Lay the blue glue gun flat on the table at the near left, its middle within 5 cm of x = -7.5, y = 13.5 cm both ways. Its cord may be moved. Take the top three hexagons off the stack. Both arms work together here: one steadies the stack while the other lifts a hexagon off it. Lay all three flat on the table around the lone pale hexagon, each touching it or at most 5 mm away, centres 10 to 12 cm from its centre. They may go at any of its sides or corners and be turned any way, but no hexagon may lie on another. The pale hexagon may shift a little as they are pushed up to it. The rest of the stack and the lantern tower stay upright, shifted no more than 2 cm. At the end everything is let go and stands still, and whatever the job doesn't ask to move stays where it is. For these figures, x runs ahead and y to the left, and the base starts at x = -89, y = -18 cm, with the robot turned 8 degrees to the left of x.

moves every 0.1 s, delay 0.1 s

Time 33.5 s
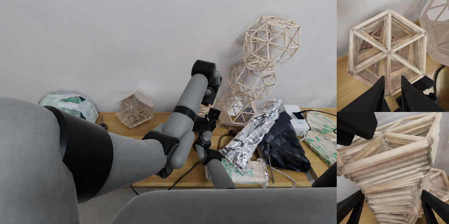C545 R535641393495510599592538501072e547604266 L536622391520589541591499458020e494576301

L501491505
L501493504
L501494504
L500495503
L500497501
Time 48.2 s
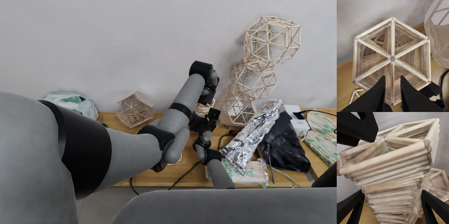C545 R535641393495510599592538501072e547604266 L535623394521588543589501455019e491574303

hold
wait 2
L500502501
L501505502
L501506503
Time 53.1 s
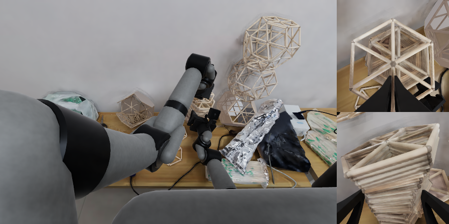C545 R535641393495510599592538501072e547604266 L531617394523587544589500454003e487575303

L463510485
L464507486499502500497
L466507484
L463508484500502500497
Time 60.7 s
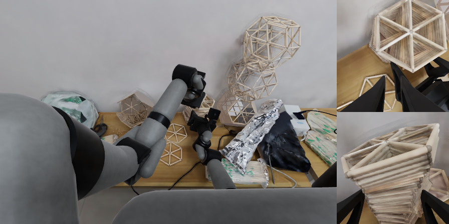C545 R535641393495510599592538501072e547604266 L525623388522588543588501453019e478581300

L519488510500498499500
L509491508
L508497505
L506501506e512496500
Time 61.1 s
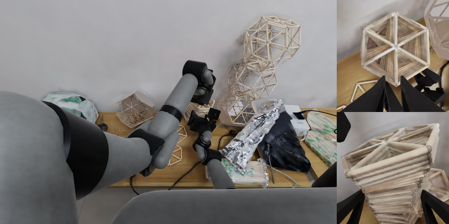C545 R535641393495510599592538501072e547604266 L532621391522588542589500454019e486577302

L506502506e513496500
L510499504
L507504501
L501505504
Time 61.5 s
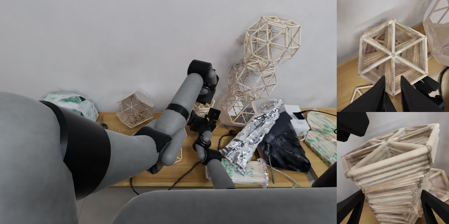C545 R535641393495510599592538501072e547604266 L534622393521588543589501455019e489575303

L501505504
L501503504
L501498504
L500496503
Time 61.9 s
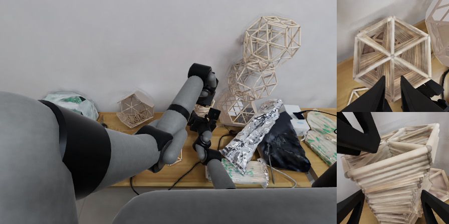C545 R535641393495510599592538501072e547604266 L535625393521588542589500455019e490574303

L500497502
L500497502
L500497501
L500497501
L499498501
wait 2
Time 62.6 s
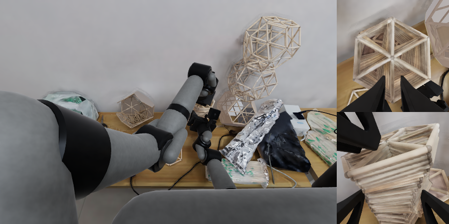C545 R535641393495510599592538501072e547604266 L535625394521588542589500455019e490574303

hold
L500502502
L500505503
L501505503
L503504502
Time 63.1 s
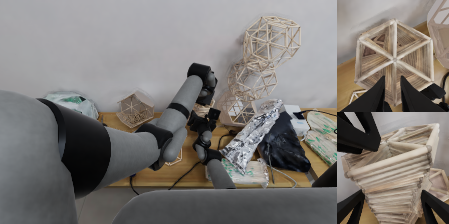C545 R535641393495510599592538501072e547604266 L534626395521588542589500455019e490573304

L502501501
hold
hold
hold
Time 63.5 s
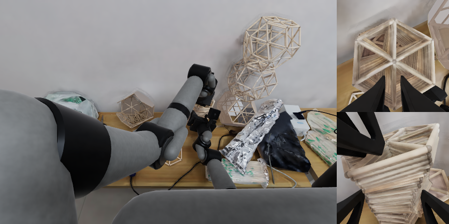C545 R535641393495510599592538501071e547604266 L535627395521588542589500455019e490573304

L501500499500500500481
L501500500500500500481
L501500500500500500494
L501498501
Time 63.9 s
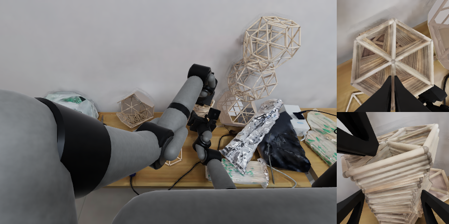C545 R535641393495510599592538501071e547604266 L535627395521588542589500455004e490573304

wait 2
L500492500
L500485500
L500482499
L500482500
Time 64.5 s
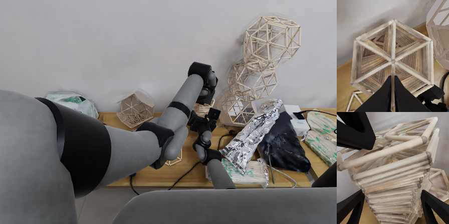C545 R535641393495510599592538501071e547604266 L535624395521588542589500455004e490573304

L500489500
L500495500
L500498499
L501498498
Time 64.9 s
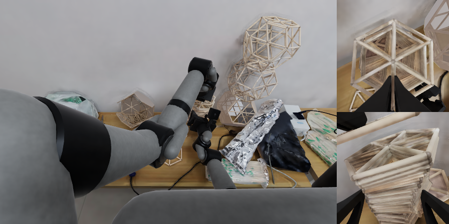C545 R535641393495510599592538501071e547604266 L535621395521588543589500455004e490572305

L501499498
L500498499
hold
hold
hold
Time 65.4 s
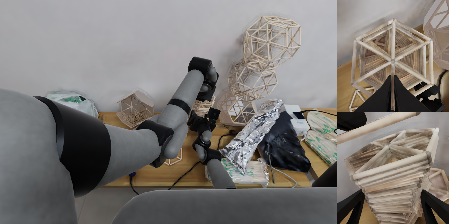C545 R535641393495510599592538501071e547604266 L535621395521588542589500455004e490572305

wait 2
R500500500500500500519
R500499500500500500519
R500500500500500500511
hold
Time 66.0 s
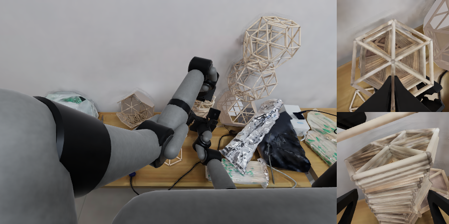C545 R535641393495510599592538501089e547604266 L535621395521588542589500455004e490572305

hold
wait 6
R501498495500494500500
R502498490500487500500
R505498481499486500500
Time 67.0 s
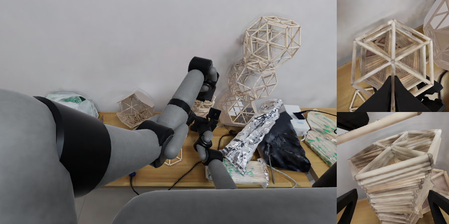C545 R535640392486509599592538509090e551605263 L535620395521588542589500455003e490572305

R507501474498489499500
R508498468499492499500
R509497465498494500500
R508497467498495500500
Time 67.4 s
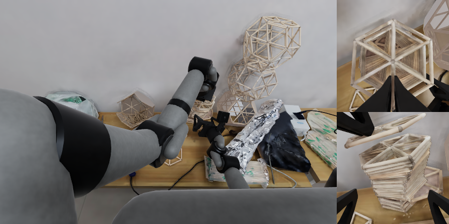C545 R539638383477509597591537518090e559607254 L535620395521588542589500455003e490572305

R510497467496497498500 L499500493500502500497
R513496466495500496500 L497501486500504500497
R514495467495502496500 L496504483500504499497
R514497466493501496500 L491511473499505499497
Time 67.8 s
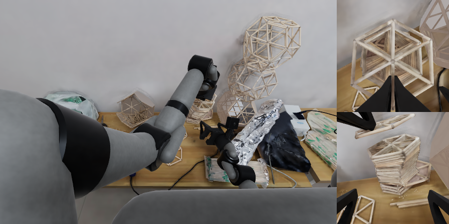C545 R545634369476514596592534519090e566606239 L534618392523587543588501452003e486576302

R515496466493501496500 L490510466499508499497
R515495467494502495500 L490510465499509499497
R514496466494502496500 L487511466500508499497
R513495466494501496500 L488510464500508498497
